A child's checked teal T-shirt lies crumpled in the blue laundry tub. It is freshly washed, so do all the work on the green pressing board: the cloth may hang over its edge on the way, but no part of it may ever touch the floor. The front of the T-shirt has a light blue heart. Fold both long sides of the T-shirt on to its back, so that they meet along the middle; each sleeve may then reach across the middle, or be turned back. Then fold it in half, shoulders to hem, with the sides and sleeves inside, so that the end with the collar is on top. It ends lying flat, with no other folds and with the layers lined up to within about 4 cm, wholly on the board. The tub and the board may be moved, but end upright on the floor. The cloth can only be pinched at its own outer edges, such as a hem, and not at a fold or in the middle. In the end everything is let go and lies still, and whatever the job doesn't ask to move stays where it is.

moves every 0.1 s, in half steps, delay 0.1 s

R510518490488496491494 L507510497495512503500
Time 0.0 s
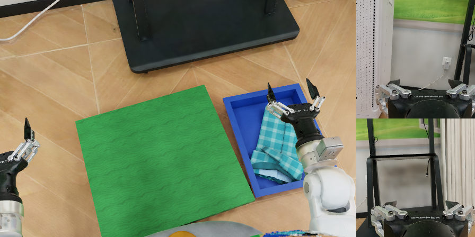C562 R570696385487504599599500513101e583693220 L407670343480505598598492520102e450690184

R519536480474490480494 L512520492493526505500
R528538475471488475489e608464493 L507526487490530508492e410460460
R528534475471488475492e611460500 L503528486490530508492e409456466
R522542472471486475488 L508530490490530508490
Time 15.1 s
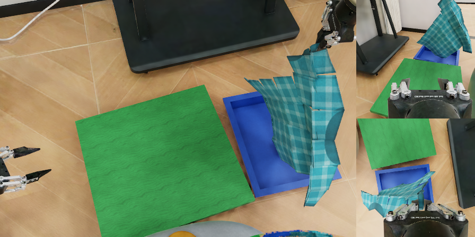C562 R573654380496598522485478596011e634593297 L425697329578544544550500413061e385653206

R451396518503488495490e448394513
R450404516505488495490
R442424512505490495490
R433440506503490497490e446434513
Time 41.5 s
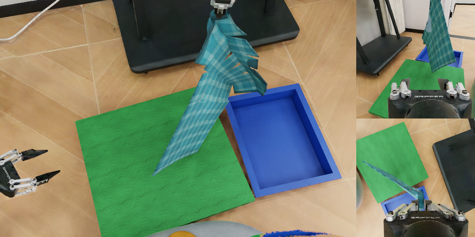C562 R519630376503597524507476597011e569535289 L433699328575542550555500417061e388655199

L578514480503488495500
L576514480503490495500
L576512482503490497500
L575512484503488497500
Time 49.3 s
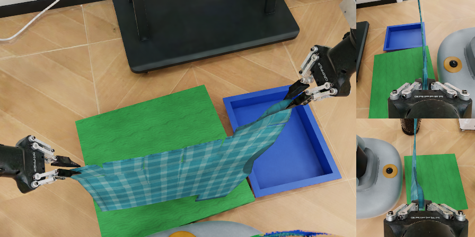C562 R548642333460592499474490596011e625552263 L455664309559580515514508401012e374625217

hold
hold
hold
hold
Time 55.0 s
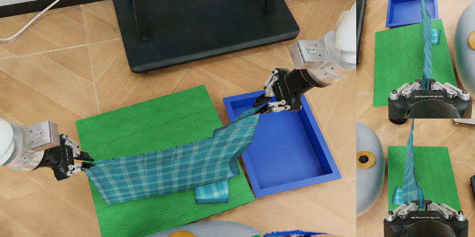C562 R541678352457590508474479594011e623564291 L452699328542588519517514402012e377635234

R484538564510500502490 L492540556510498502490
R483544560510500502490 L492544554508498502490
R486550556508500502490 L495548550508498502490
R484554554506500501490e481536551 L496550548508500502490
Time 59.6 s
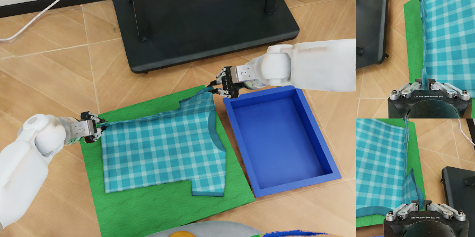C562 R523737401448579532481453586011e597609330 L445762384538580547512546412012e402665263

R511490449 L497512485
R509508449e537504481 L499512485504502501490
R511522441e539512482 L500508490506500501490
R510522447 L499510485
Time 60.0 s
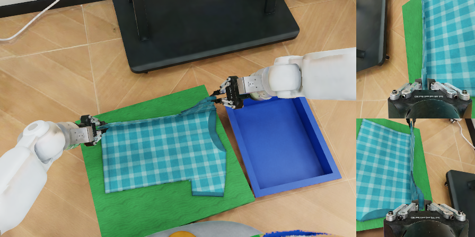C562 R525738390447579532482453586011e603608328 L444763382538578550510550414012e401666260

R506530446 L501510486502500500490
R510540447 L500508490506500501490
R511540449 L499510487
R511546457 L501510486502502500490
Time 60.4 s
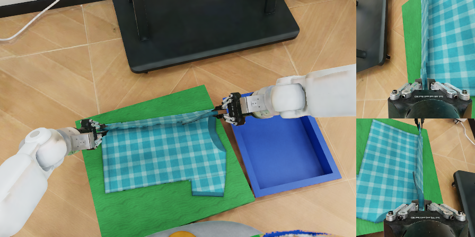C562 R526744381447579531482453587011e606611326 L445765380537577552510552415012e400667258

R508554463 L500508490504500501490
R508552463 L498508489
R508552471e503540497 L501510488504500501490
R506552481e501544496 L500508490
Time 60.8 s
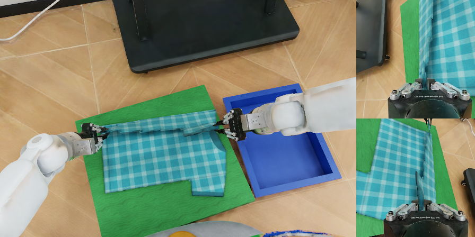C562 R527753375447579531481453586011e606617326 L445765380536575555510555417012e400668256

R508554481 L501512486504500501490
R505532489 L500506492
R501524494 L498506491
R501524496 L497504493
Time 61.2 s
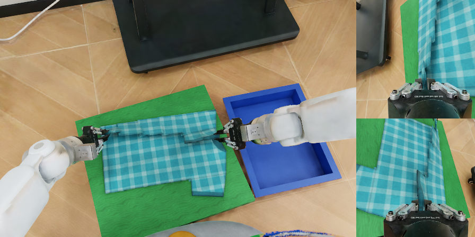C562 R528760373447579531482453587011e605623326 L445767379536575556509557418012e400668254

R501528494 L497506493502500500490
R501524494 L499506494
R500518498 L500506492
R501516496 L499504494
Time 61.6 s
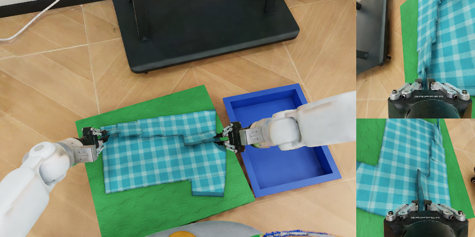C562 R528765372447579531482454587011e604626326 L445767378536574557509558419012e400669254

R500516498 L499504494502502500490
R501516496 L499504494
R500514498 L497506493
R500508498 L497504495
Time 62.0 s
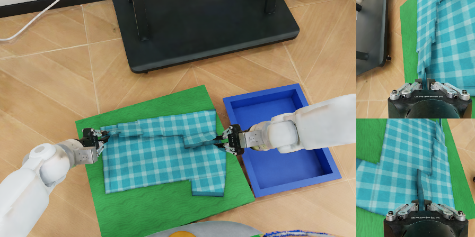C562 R528768371447579531482454587011e603628327 L445767378536573557509559419012e400669253

L497504495
L497504495
hold
hold
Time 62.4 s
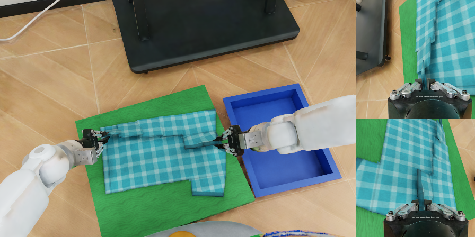C562 R528768371447579531482454587011e602628327 L445768377536574557509558419012e400669253

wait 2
R500500500500502500514 L500500500500500500514
R500500500498502500507 L500500500500500500506
R500500498498500500505
hold
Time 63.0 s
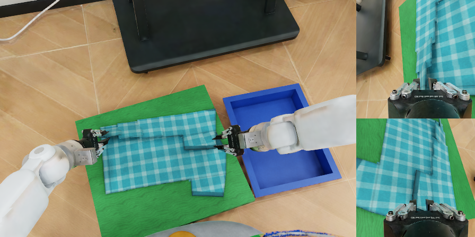C562 R528768371447579531482454587019e602628327 L445768377536574557509558419018e400669253

hold
hold
R504488501500500500514 L499488496500500500514
R509478498500500500514 L495478493500500500514
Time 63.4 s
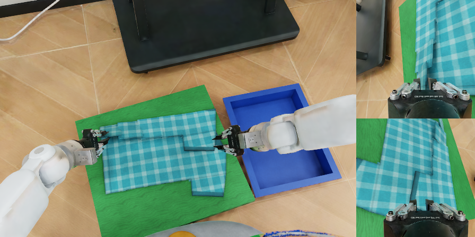C562 R528768371447579531482454587021e604627326 L445767377536574557508559419021e398668252

R516454493500504500511 L498454481498500500511
R521436488498506502500 L502436474
R515444495493516503500 L527448469492500498500
R511464505491526502500 L553474464484500497500
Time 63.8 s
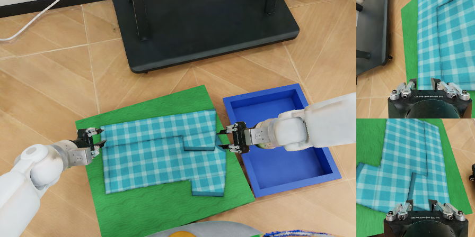C562 R533758371449579533488455589032e609621324 L444759371535576555509556417032e395665249

R503482505489530504500e526502483 L573490465480502496500
R500490510489534504500e522512484 L572498469480500496500
R497496503491522502500 L551500482488502497500
R496496501493520503500 L549502480486502497500
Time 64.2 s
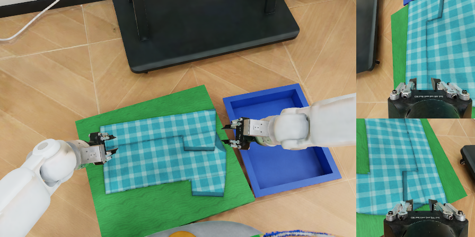C562 R533756372455581537507461592032e613621321 L456759365537581545510545411032e395665250

R503498507489530504500 L555506471480500498500
R500498502493520503500 L553500481488500497500
R499498504493520503500 L551500481488500497500
R505498507489530502500 L555506471482500498500
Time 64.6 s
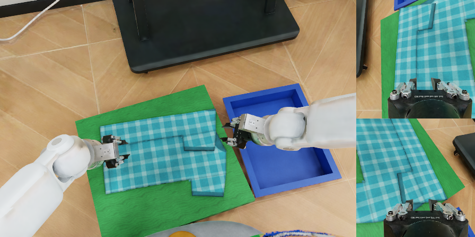C562 R534755374460583540523467592032e614622321 L463761360537586536512534407032e398666254

R501498504493520503500 L553500481486502497500
R497496503493520503500 L551500482486502497500e523516517
R505500507489530502500 L555506471482500498500e528518521
R497496505493520503500e508514493 L549502480488500497500
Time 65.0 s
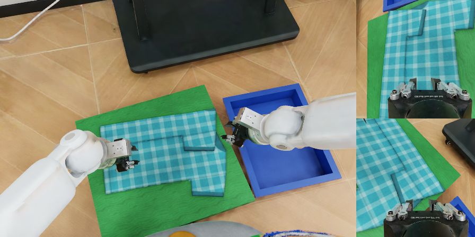C562 R535755376467585542541473587032e615623320 L474762354538589526512523403032e402668257

R497496503493520503500e508516492 L547502480486500497500
R505498505489530504500 L555506471480498498500
R499498504493520503500 L549502480486500497500
R499498506493520503500 L545504479486502497500
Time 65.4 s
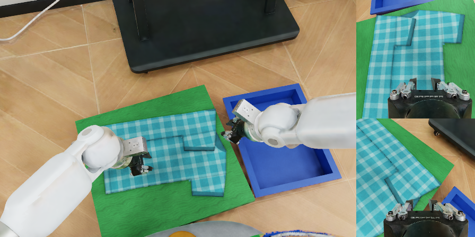C562 R536754377472586542554478581032e615625319 L484763349540590517512513402032e406671262

R503500505489530502500 L551508472482500498500
R498498508493520503500 L547502480488500497500
R498496508493520503500 L543506481488500497500
R505498507489532502500 L546512475484500499500
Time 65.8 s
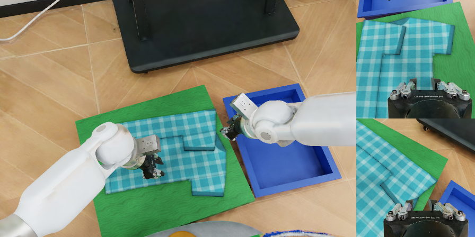C562 R537754378478589541568483572032e614627320 L491765344540591508513503401032e411672266

R502492511487536503500 L549516480486500499500
R502490511487534503500 L532522493492500498500
R507488514489534502500 L518528500
R506488511489536502500 L516532500
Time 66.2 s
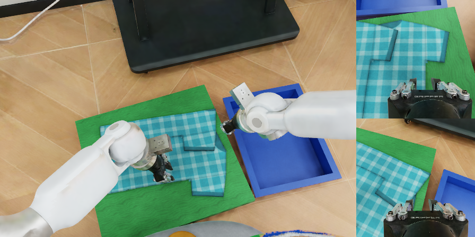C562 R538752380487592537584490553032e613628320 L498769342541591502513496401032e416674268

R504488509489532504500 L515530499e525520497
R504490509491526502500 L513526499e523518497
R507492508494522501500 L515518499
R499496504498512502500 L507508504
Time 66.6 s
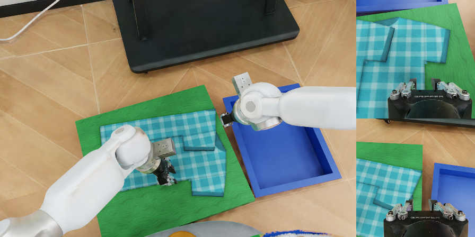C562 R539750381493594533593494535032e612629321 L500774341541591501513496401032e420677268

R499498504498510502500 L507506504
R504498501494514501500 L507510504
R503494505494516501500 L510512502
R503494507496516501500 L508512502
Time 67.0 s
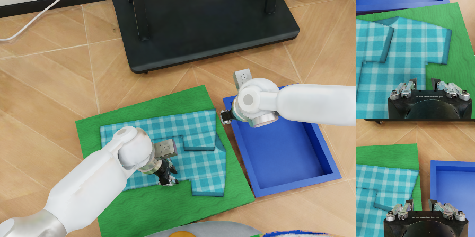C562 R540749382496595530596496526032e611629321 L501776342541591502513496401032e422678269

R501496506498512502500 L510510502
R500498502498506502500 L508506500
L504502499
hold
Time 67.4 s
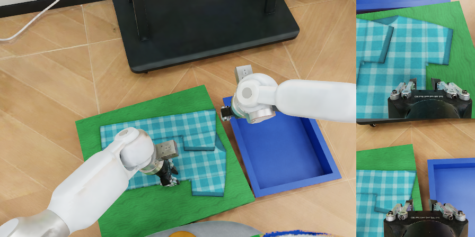C562 R540748382496596529598497521032e611629322 L501778342541591502513496401032e423678269

hold
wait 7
L502500500500500500468
L502500500500500500468
L500500500500500500478
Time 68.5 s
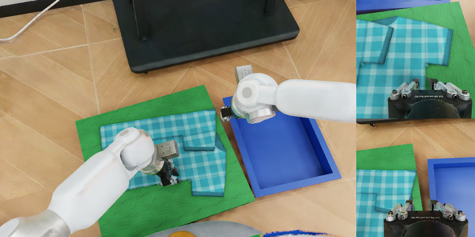C562 R540749382496596529598497521032e611629322 L502778342542591502513496401012e423678269

L498500502500500502489
L498500500500500502489
L500498500500500500489
hold
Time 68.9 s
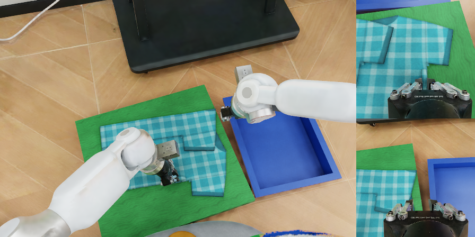C562 R540749382496596529598497521032e611629322 L502778342541591502513496401012e423678269

hold
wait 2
L496464507
L494428517496500499490
L494408538494500499490
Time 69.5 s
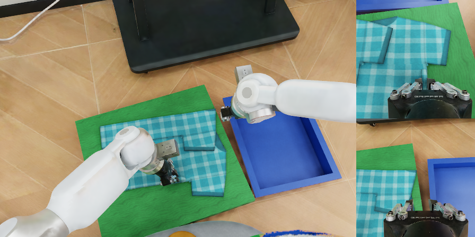C562 R540749382496596529598497521032e611629322 L501772342541591499513494401012e422676271

L493408550492500498490
L491422561490500498490
L489434571488498497490
L486454575486498497490
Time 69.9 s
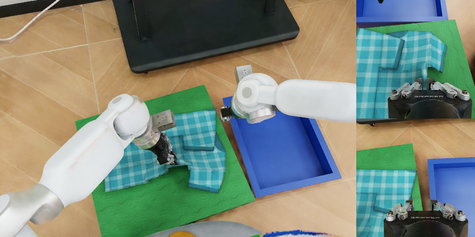C562 R540749382496596529598497521032e611629322 L500756352543590492512485402012e423668281

L483468576488498497490
L485482560490496500490
L482496562496494501490
L485506568498492500490
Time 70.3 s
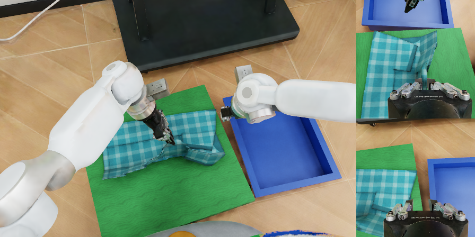C562 R540749382496596529598497521032e611629322 L498751365545589487513479403012e432660292

L485508560500492500490e550464542
L486522554508488502490e524482520
L478538553517488508490
L490538539516488503490
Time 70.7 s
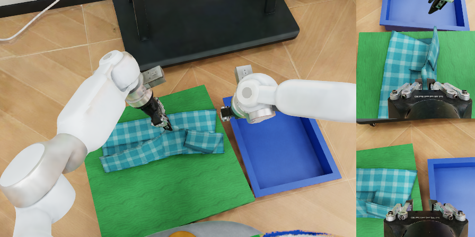C562 R540749382496596529598497521032e611629322 L495755377544590495520485403012e439657297

L500522518508494502490
L500522508506496501490
L502524509508498502490
L502530502506498501490
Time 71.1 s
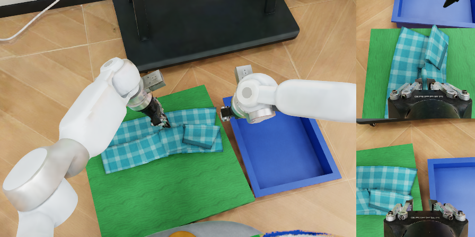C562 R540749382496596529598497521032e611629322 L495760380543590502524491403012e439659296

L499524504506498501490
L499520504
L500516502504498499490
L499516504
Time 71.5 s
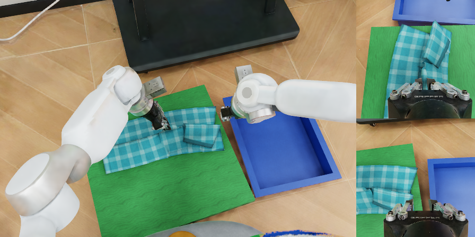C562 R540749382496596529598497521032e611629322 L495764381543590506525494403012e440661294

L500518502504498501490
L498522502
L497520495
L491518494e494500499
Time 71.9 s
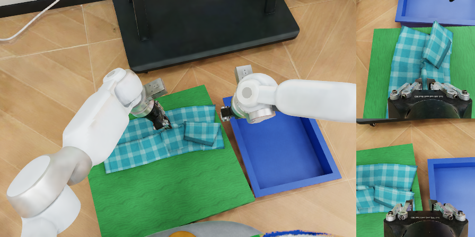C562 R540749382496596529598497521032e611629322 L496765382544590508525496403012e440662294

L491516494e492500498
L487514495
L486512497
L486512497
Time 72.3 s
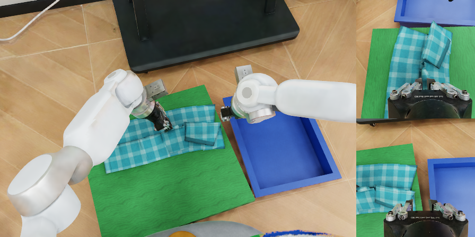C562 R540749382496596529598497521032e611629322 L496765382544589508525496403011e440662294

L488512497
L488512497
L488510497
L491510496
L491510496
L490510498
L491510496
L491510496
L493510496502498502514
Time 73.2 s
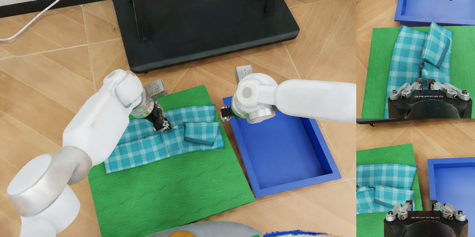C562 R540749382496596529598497521032e611629322 L496765382544590508526496403011e440662294

L493510496502498502507
L495510495500500502505
L503498503
L505494503
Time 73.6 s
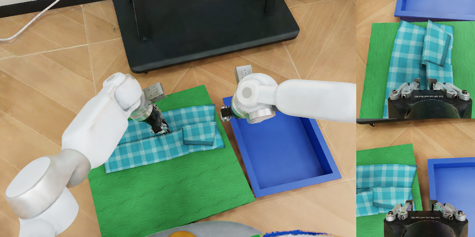C562 R540749382496596529598497521032e611629322 L494767381542590508526496404019e439663293

L503496503
R496508507 L498484502500500500513
R491516514 L494472501500500500513
R481530522 L485450495500500498510
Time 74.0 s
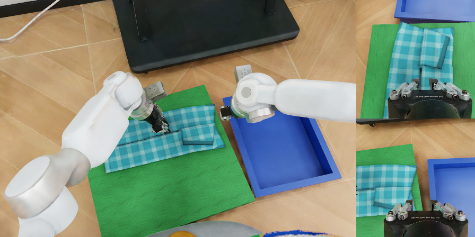C562 R539750384496596529598497521032e609631323 L494765381542590508526496404029e436662293

R478538528500502500500 L478436487
R480534524 L480442489
R487524520502504500500 L476452478
R490518516502506500500 L465460464
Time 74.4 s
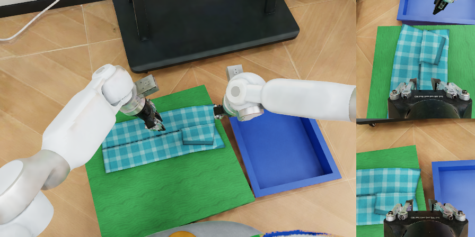C562 R535756388497596529598497520032e603634325 L489754378543590508526496404031e425660289

R489518512500506500500 L452466459
R491516512500506500500 L456468456
R494512511500506500500 L456470456
R496512509500508500500 L451472454
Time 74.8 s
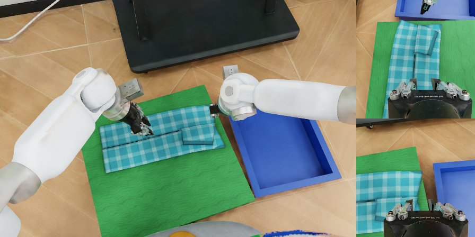C562 R533759390498596529599497516032e599637326 L479748370543590508526496404031e413659282

R494508507 L470482469
R494508507500504500500 L472482469
R496510509500506500500 L464476459
R494512509500506500500 L445474453
